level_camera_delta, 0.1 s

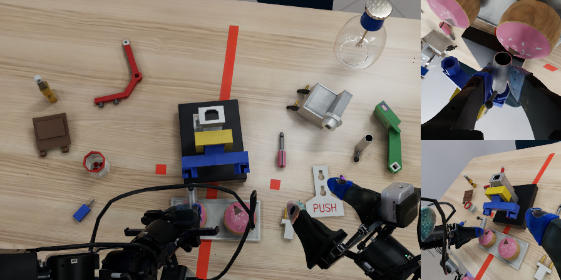R 139 652 146, -64 22 73, 70 55 45, 90. L -32 824 158, 40 70 59, -89 46 5, 17. Camera 895, 0 95 32, 100 0 0

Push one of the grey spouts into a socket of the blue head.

R500500500500500500501 L500499504500500500485
